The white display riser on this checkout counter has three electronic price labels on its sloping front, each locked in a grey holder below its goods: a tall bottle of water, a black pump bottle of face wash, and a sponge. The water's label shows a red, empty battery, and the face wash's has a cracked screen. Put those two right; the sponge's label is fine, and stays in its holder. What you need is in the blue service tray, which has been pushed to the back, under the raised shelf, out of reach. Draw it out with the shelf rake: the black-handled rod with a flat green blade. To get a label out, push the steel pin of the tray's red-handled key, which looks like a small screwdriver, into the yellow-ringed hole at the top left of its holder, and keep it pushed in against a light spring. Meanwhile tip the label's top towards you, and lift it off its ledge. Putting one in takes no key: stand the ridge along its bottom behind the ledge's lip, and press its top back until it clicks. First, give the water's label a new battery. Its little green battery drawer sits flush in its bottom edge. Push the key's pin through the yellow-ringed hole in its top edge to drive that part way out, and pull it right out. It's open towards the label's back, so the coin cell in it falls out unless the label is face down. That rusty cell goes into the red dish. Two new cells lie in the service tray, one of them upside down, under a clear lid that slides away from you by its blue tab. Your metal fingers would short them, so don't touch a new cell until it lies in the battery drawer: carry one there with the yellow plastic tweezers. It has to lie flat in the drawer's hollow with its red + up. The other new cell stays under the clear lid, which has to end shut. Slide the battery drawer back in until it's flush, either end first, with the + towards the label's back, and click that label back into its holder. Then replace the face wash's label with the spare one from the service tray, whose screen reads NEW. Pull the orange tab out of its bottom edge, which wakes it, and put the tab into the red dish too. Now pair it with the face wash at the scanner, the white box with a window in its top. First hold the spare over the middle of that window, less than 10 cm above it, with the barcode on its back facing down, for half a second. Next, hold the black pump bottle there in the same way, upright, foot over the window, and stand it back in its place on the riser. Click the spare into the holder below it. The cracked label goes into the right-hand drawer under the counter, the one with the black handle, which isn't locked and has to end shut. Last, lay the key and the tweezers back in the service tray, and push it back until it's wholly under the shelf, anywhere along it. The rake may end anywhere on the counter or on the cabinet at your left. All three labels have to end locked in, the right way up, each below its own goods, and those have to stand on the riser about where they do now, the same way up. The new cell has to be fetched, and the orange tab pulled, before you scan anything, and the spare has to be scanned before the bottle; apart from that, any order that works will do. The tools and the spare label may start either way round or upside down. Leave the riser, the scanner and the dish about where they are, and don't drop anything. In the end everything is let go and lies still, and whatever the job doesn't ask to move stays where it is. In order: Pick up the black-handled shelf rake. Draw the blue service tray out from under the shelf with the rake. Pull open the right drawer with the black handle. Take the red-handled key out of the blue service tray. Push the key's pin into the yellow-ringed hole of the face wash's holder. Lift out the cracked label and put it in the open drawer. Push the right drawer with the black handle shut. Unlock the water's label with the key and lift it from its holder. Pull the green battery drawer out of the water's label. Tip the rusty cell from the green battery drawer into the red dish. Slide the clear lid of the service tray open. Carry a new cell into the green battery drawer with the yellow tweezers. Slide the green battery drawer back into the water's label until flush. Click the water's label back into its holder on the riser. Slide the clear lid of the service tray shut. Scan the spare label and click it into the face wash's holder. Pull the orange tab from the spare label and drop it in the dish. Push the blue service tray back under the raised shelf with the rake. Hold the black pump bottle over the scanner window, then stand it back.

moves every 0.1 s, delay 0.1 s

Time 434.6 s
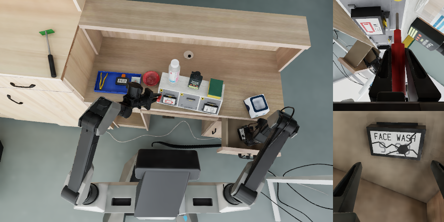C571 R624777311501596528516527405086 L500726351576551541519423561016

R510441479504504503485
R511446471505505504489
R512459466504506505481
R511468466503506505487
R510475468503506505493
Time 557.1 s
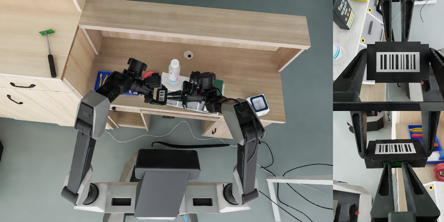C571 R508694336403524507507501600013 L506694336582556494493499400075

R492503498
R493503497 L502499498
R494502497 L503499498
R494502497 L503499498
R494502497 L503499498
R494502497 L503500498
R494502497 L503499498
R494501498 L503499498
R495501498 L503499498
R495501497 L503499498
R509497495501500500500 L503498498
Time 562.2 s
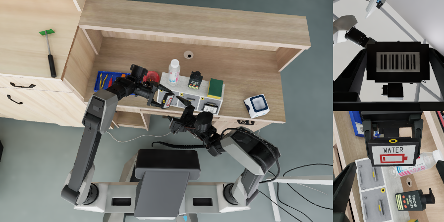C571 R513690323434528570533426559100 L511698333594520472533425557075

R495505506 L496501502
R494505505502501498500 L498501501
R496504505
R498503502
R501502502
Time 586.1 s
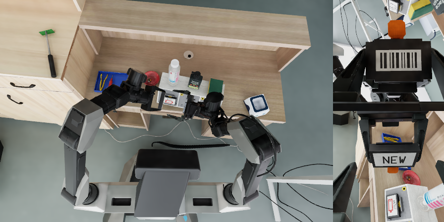C571 R510685325407518532523459588098 L503694331573567513523459588076

R499502500 L500496500
R499503500 L500496500
R500502500 L500496500
R500502500 L500495500
L500496500
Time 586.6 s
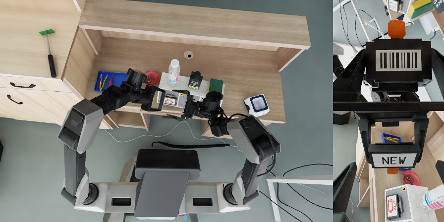C571 R510685325407518532522459589098 L504693331573567513523459588076

L500499500
hold
hold
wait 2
R493501502501500500491
R488502505501500501491
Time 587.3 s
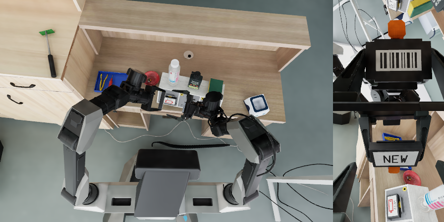C571 R510685325407518531522459589097 L504693331573567513523458588076

R485504505500500501495
R488504504
R490503503
R493501502
R493502502
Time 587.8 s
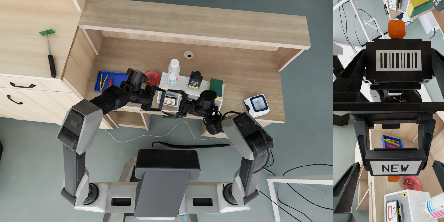C571 R505686327407517531522459588090 L504693331573567513523458588076

R493502502
R492502502
R493502501
R496501501500501500460
R498501500500501500460
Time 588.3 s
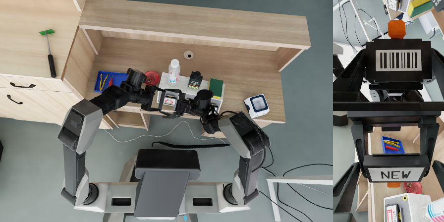C571 R502687328407517532522459588084 L504693331573567513523458588076

R499500500500500500460
R499500500500500500460
R499500500500500500460
R499500500500500500460
hold
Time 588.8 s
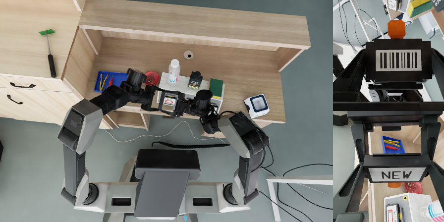C571 R502687328407518532522459588076 L504693331573567513522458588076

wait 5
L501500500500500500517
L501499500500500500517
L501500500500500500515
R502499501
R502498501
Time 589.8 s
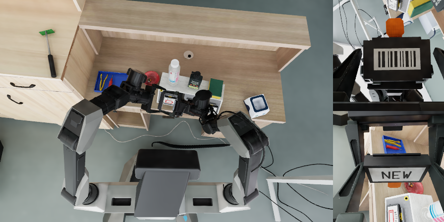C571 R501687328407518531522459589076 L504693331573567513523458588091

R501499501
hold
L498503502498502494500
L495507504497505488500
L492509506496507485500
L491512507496506487500
L491512507496506487500
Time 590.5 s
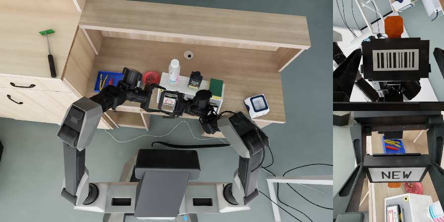C571 R501687328407518531522459589076 L504692331583555505523457587091

L492511507496506486500
L493509506498503492500
L494509505498503493488
L495506504498505490488
L494506506499503491493
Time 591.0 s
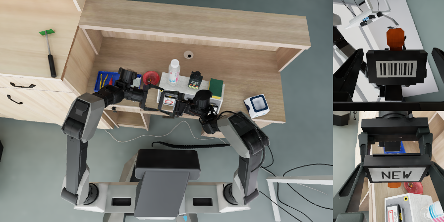C571 R501687328407518531522459589076 L502695332593535492523458588084

L493509507498503492489
L494506505497505489490
L495507506497504491494
L496507505499501496500
L498502503
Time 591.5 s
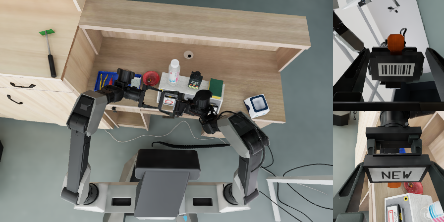C571 R501687328407518531522459589076 L500698334597520484523459588071

L498500502
L498500502
L498500502
L498500501
hold
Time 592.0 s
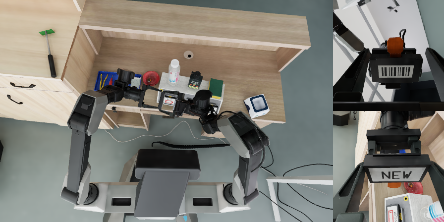C571 R501687328407518531522459589076 L500699334597519484523459588071

hold
hold
L508502497500500500473
L516504495500500500473
L518505492500500501479
L516505492500501501492
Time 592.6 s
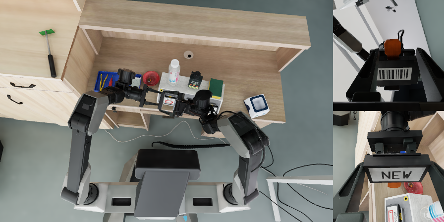C571 R501687328407518531522459589076 L502699334597519485522458588044

L509503495499501500460
L504502498499500500461
L502502498500500500475
L502501498500500500480
L502502498499501501480
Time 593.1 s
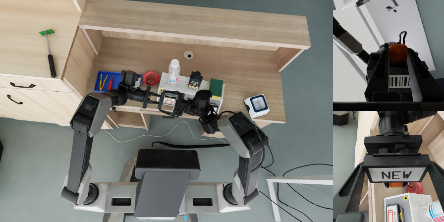C571 R501687328407518532522459588076 L505699333597518485522458588021

L502502498499501501480
L502501499
hold
L501503501
L501506503501500500490
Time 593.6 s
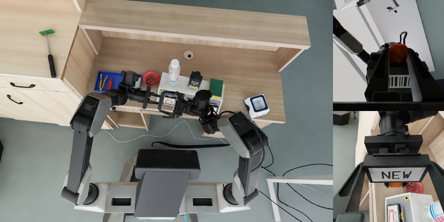C571 R501688328407518532522459589076 L505699333597519484522459588021

L501510505
L500514506
R500498500 L500514506
R499498499 L499511505
R500498500 L499509504
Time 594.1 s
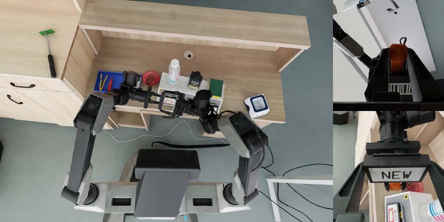C571 R502688328407519532522459589076 L506703335597519484522457588021

R500498500 L499508504
L499509504
L499507505
L498504505
L498501503
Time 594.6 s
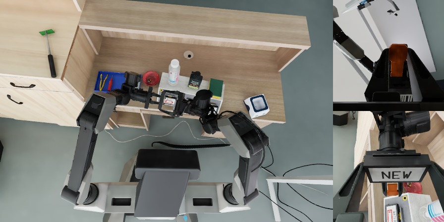C571 R502687329407518532523459588076 L506707336597519484523458588021

L498500502
L498499502
L497500502
L497500502
L498499502
L498499502
hold
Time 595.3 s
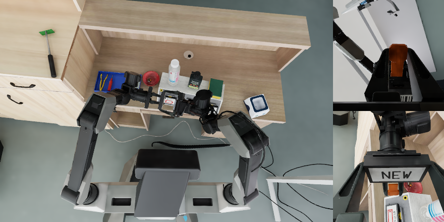C571 R502687328407518532522459588076 L506708336597519484523458588021

hold
hold
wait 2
R515501499499501498490 L493500503503501502490
R530502497499501495490 L485501506506501504490
R540500499499502494490 L479500510507500505490
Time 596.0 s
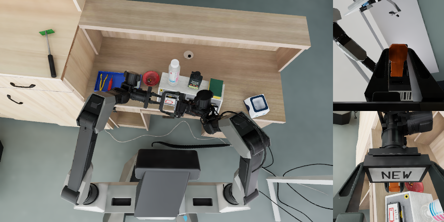C571 R502688328407519531521459589076 L505708336597521484524456586021

R527496501500502497490 L486500507504500503490
R527500505500502494490 L493502507505500504490
R531508506498501489490 L497505507509501506490
R539508511497503488490 L498506507510502507490
R539505513498503488490 L498505507510502506490
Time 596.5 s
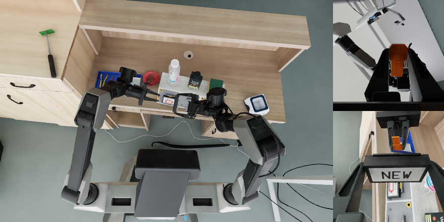C571 R519692327411534530516460590076 L499709341594531487529445579021

R539507512498503488490 L497506507510502506490
R539508511498503488490 L497506507510502507490
R526505508499503492490 L498504505506501504490
R525506508498503492490 L499503505506501504490
R530509508497502489490 L498505506509501506490
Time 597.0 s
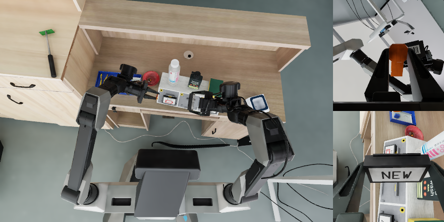C571 R535696330420551531511461592076 L498711344590542490537436568021

R538512510497503487490 L498505507510502506490
R526508509498502492490 L500503503506501504490
R525510507497502492490 L500503504506501504490
R531513508497502489490 L499505505509502505490
R538515509496503488490 L498505507511502506490
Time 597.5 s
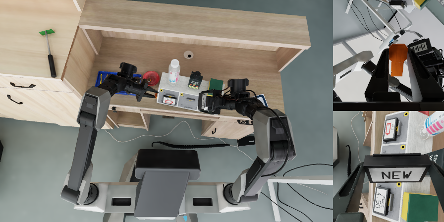C571 R548699332430565530505463593076 L496713347586551495544431557021

R525510507497502493490 L500504504506501504490
R526510507497502492490 L500503504506501504490
R531513507497501489490 L500504506509502506490
R538515509496503487490 L500505507511502506490
R525511506497502492490 L502503504506502503490
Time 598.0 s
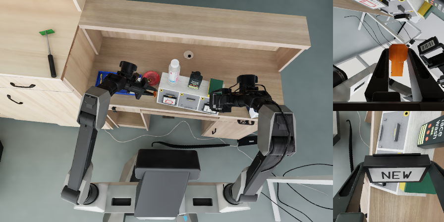C571 R560703335441576528501466594076 L495715350582558501551427546021

R525511506497502492490 L501503503506502504490
R532513506496502489490 L500506505509502506490
R538515508496502487490 L500506508511502506490
R525511506497502492490 L502503504506502504490
R525511505497502493490 L501505503505502504490
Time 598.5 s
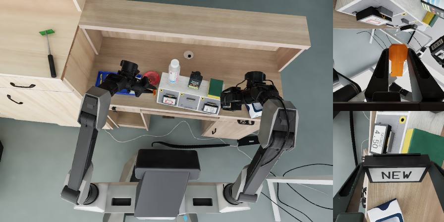C571 R576708338458587525498471596076 L494717354576564510559426532021

R531513505496501489490 L500506506509502506490
R539515507496502487490 L500508507510502507490
R525512505497502493490 L502504503506502504490
R525512505497502493490 L502504503506502503490
R531513505496501489490 L500506507509502505490
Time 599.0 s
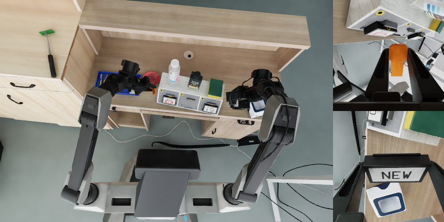C571 R589713340473594522495476597076 L493718358571568517565427521021

R538515507496501487490 L499508508510502507490
R525512504497502492490 L501505504506501504490
R525513504497502492490 L502506504506502504490
R531514504496501489490 L500508507508502506490
R537515507496501488490 L501508509510502506490
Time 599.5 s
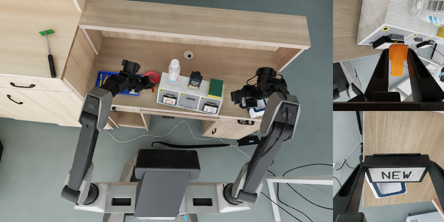C571 R601716342488598519493481598076 L491720362566571525571430510021

R525513503497502493490 L502506505506502503490
R525513503497502492490 L502507504506502504490
R532513504496501489490 L500509508508502506490
R537515507496501487490 L500509510510502507490
R525513503497502493490 L502507505506501504490
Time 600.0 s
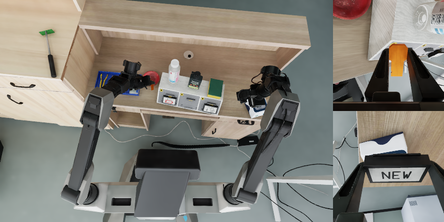C571 R615720344506599515491486599076 L490722367560572535577436497021

R524514503497502493490 L502507505506502503490
R531514504496501489490 L501508508508502505490
R538516506496502487490 L500510511510502507490
R524514502496502493490 L501508505506502504490
R510511499497501498490 L501510508508502505490
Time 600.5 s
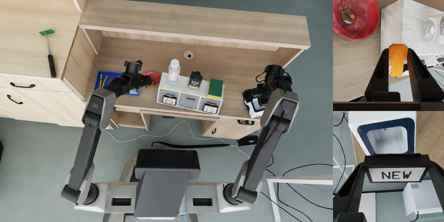C571 R631725347525596509492492599076 L489725373555570545583445485021

R502505498 L500511514513502508490
R501502500 L499514518515503510490
R501502500 L500515518515503510490
R501502500 L499515519515503510490
R501502499 L498512521516503510490
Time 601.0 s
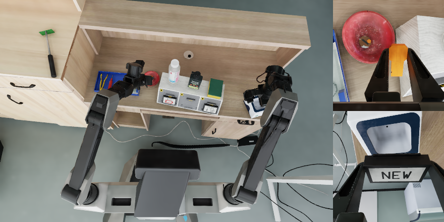C571 R633727347526596508493494600076 L487730381547565560588464471021

L498513521517502509490
L498514521517502509490
L499520514510502506490
L501520509505501503490
L500517507503500502490
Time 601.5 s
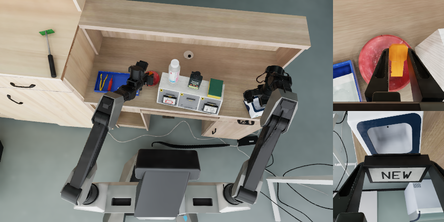C571 R633727347526596507492494600076 L487736390541555573590484460021

L500513506503500501490
L500509504
L500508502
L500507502
L501508501
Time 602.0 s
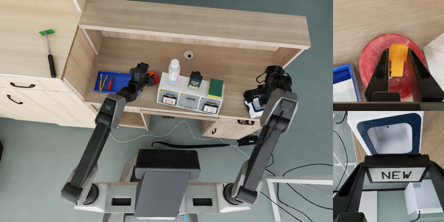C571 R633727347526596507492495600076 L487741392541553574591487460021

L500509501
L500510500
L500506500500500501516
L500503500500500501516
L501501500500500500513
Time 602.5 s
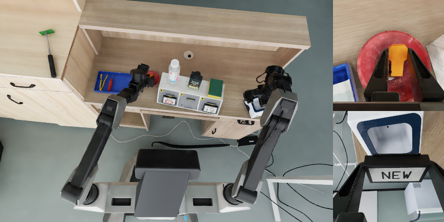C571 R633727347526596507492495600076 L487745393541553574591488459028

hold
L500502499
L501502499
L500502499
hold
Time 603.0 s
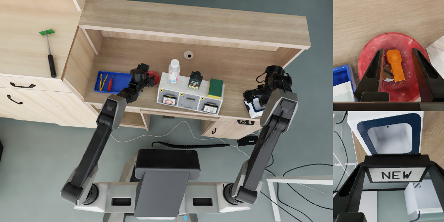C571 R633727347526596507492495600076 L487744393541553575591488459035

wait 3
R487500497504505504490 L500485496
R474500494508511507490 L498471493
R476496495507508506490 L498471495
R476491497507507505490 L493465499
R475493497509510507490 L486468497500498500500
R478495494507508506490 L484475496
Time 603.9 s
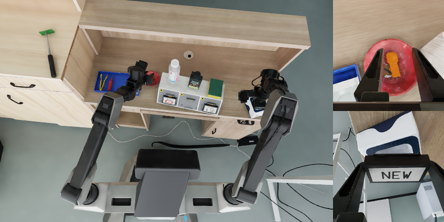C571 R624728344519597513509485598076 L485734391540553575591488460035

R478495495506507505490 L478473500499497501500
R478495496507509506490 L473473502499496501500
R475496495507509507490 L471471502499495501500
R476495495508509507490 L469470501499495501500
R475495496508509506490 L470471498499495501500
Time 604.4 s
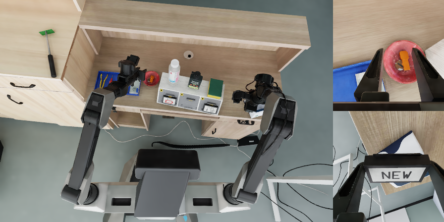C571 R613729341511597520528477593076 L475722391535555576593488465035

R476495496507509506490 L470472498499495501500
R475496496507509507490 L469473496498495502500
R475497496508509507490 L468474495498495502500
R475497496508508506490 L468473495499495501500
R475496496507508506490 L468474494499495501505
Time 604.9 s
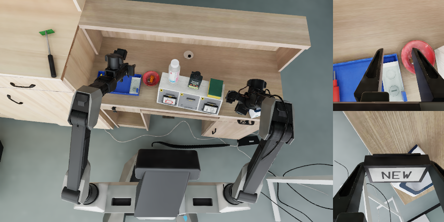C571 R603729339506595530547471584076 L461710390528558576596490473035

R475496496507509507490 L467476492498495501505
R475497497508509507490 L468476491498495501500
R475498497508508506490 L467476490499495502500
R475498496507508506490 L468476489499495502500
R475498496507508507490 L468477488498495501500
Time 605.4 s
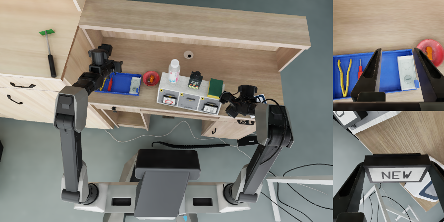C571 R593729338502592539562468572076 L448701387521561577598491480040

R476498497507509506490 L467478487498494501500
R476499498507509506490 L466479486498494501500
R475499498507508507490 L468480486498494501500
R475500497507508507490 L467481485498494502500
R475500497507509506490 L467482484498494502500
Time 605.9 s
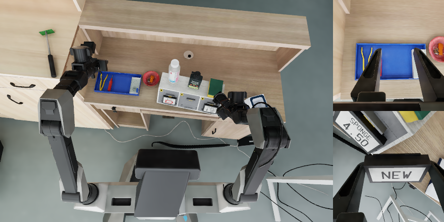C571 R581729337500586550578469554076 L431691381512564576599492490040

R475501498507508506490 L466483484498493501500
R474501498506508506490 L466483484498493501505
R475502498506508507490 L465484483498492501505
R474503498506508507490 L466484483498492501500
R475504499506508506490 L465486483498492502500
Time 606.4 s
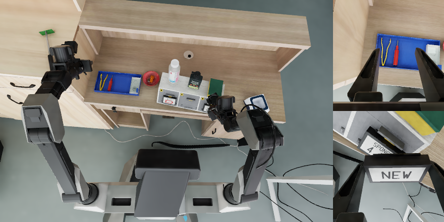C571 R571729336501580560590473535076 L415684374503567574600494502044

R474505499506508506490 L464487483498492501500
R474505499506508507490 L464487484498492501500
R474506499506508507490 L463489484497491501500
R475505499506508506490 L463490486497491501500
R475505499506508506490 L463490486498491502500
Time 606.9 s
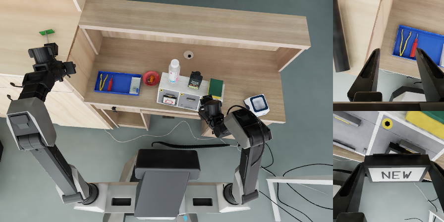C571 R561730337503573568596479518076 L400680367493571570599496514044

R474505500506508506490 L462493488498491502506
R474506500506508507490 L462496488497491501506
R473505501506508507490 L461498489497491501500
R482504501503504504490 L475500494498494501500
R479504501504505505490 L490501498
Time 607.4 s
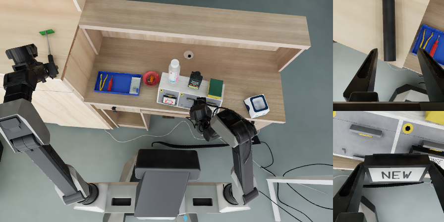C571 R550732337508566575599489498076 L381678361481574564595499530050

R478503502507509506490
R475504501506507506490
R479507502504505505490
R486507505503504504490
R489507506503503503490
